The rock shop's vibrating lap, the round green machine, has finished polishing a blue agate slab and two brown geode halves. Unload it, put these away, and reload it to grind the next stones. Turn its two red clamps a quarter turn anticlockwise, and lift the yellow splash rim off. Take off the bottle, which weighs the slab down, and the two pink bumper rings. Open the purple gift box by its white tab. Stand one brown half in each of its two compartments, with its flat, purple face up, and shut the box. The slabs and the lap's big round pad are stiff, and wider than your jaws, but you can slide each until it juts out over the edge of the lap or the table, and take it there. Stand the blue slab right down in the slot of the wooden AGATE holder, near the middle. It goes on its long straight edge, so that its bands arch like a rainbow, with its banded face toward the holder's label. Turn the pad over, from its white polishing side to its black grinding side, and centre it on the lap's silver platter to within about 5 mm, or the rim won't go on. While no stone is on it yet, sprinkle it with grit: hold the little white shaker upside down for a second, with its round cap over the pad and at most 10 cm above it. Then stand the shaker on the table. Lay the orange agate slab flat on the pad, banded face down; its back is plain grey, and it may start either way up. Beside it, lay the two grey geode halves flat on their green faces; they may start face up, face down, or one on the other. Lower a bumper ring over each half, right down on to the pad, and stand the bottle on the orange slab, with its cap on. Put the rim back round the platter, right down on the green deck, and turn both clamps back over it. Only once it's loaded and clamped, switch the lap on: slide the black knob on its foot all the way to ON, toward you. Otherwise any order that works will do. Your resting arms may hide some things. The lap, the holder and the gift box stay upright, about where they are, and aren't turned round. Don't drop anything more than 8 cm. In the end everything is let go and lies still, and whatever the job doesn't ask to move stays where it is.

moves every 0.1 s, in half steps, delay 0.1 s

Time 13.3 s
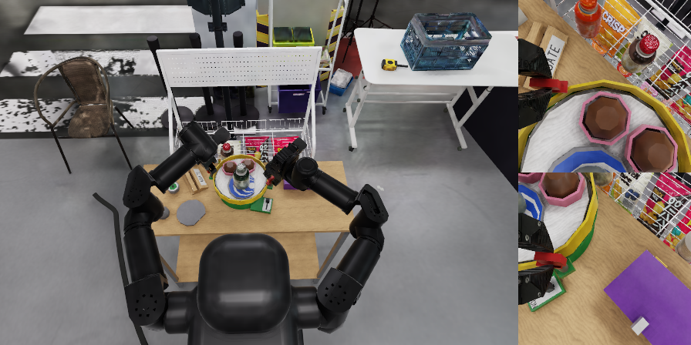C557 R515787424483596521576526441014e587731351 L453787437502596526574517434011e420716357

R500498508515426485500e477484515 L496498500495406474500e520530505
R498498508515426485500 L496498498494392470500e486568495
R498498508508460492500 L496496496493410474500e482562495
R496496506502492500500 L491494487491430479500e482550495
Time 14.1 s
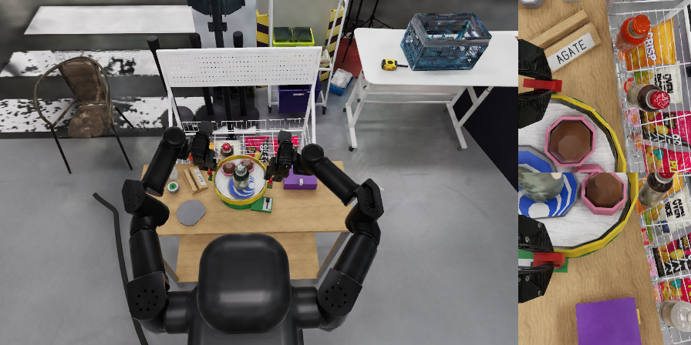C557 R516788425483596522598519491012e583727354 L452787437502597526599501489010e420724357

R496498500
R496498500
R496496500500500500515 L502498500500500498540
R496496500500500500515 L502498500500500498540
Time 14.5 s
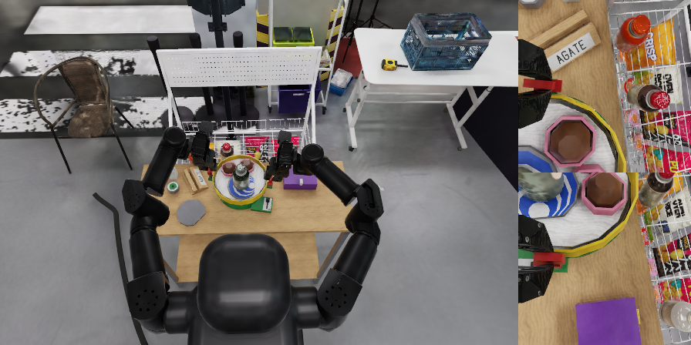C557 R516788425483596521598520491013e583727354 L452787437502597526599501489015e420724357

R498498500500500500512 L500474492500500498540
R502500502500500500505 L499450486500500500540
L513444479510502499540e433492480
Re502486500 L530446470522506495531e404502464
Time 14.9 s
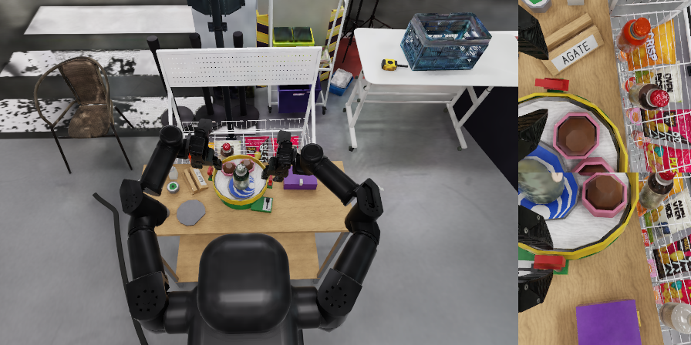C557 R515787425482596521598520492026e583726354 L453781435503596526599500489067e417724356

Re502484500 L520470473516508499517
R504498500 L540486468518512497507
L546486465526510493500
R504476492 L557482455531512492500e434522458
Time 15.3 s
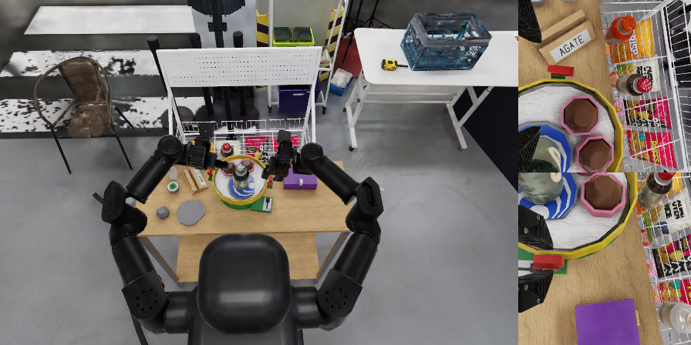C557 R515787425483596522598520492026e583724354 L458774430507591541599500485092e402726350

R509450486 L561480453533514492500e442514461
R516450505508490492500 L555482453532514494500
R519468519513480487500 L557484451531512492500
R511486515506488492500 L536490468516508495500
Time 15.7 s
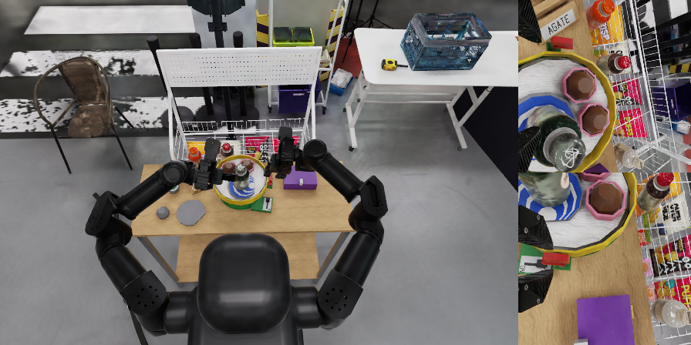C557 R518780425485596523599516497026e584721354 L469770422515578560597499477092e392731342

R511500519506488492500 L532492472514508497500
R513508523511482489500e486478507 L529488476520506495500
R511508523509484490500e486478507 L536492468518508495500
R507502514504492494500 L519496481510504497500
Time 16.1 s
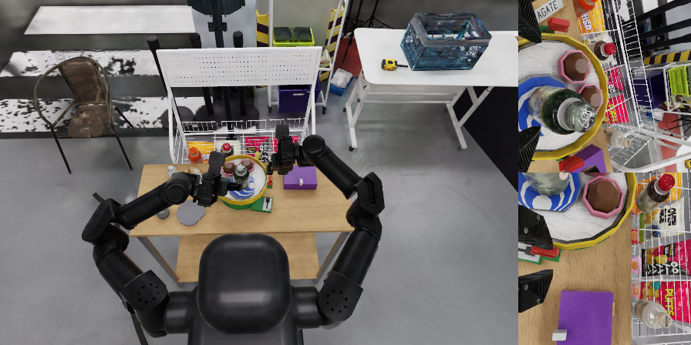C557 R520780429488595528599509510026e582719355 L476768417520569569596499472092e389736339

R505504510504494494500 L515496485508504496500e490496491
R505504512504492494500 L515494487510502497500e490496491
R503502510504492496500 L517494485508504498500
R505500510504494496500 L513496487506504498500
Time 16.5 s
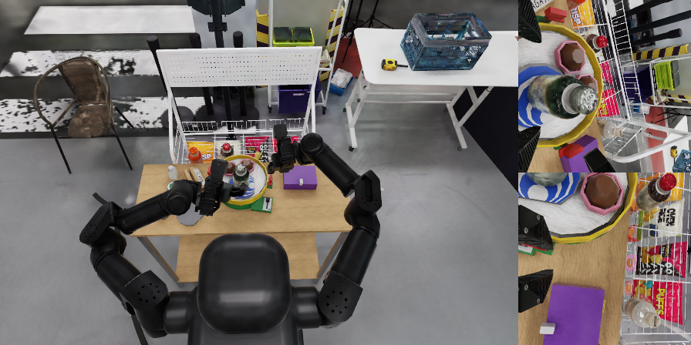C557 R522781431491595531599505516026e580717356 L479767414524563574595499470092e387737337

R504502508504494496500 L509498490506502498500
R504502508502494496500 L511498489506502498500
R502502508502494496500 L511498489506502498500
R504500508504496496500 L509498490506502498500
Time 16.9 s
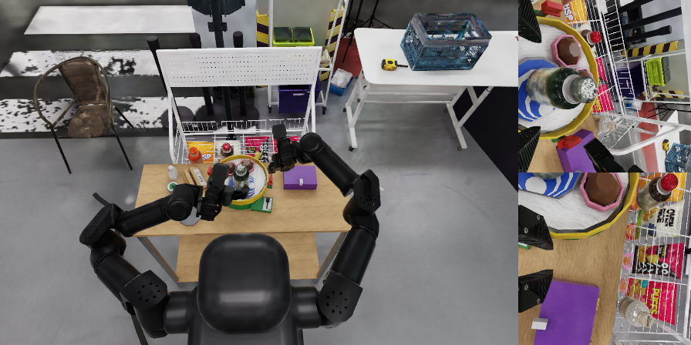C557 R523782433492594533598501520026e579717356 L482766412526559576595500468092e387738336

R502500504 L504500494
L502502496
hold
hold
